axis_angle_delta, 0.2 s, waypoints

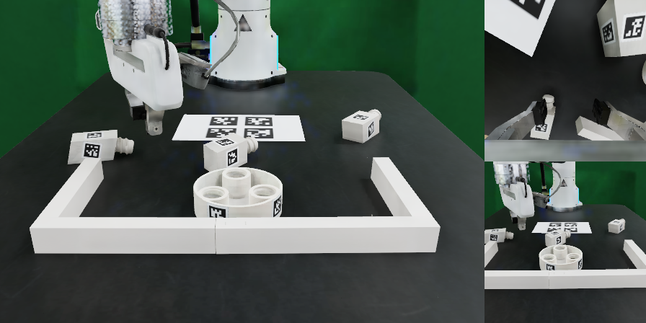R 442 -127 64, 0 0 -100, 87 49 0, 57. Camera 1049 17 263, -92 -2 -40, -2 100 0

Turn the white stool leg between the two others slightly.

position: 0.7 6.0 0.4; rotation: 0.00 0.00 1.00 12.0; gripper: 5.7
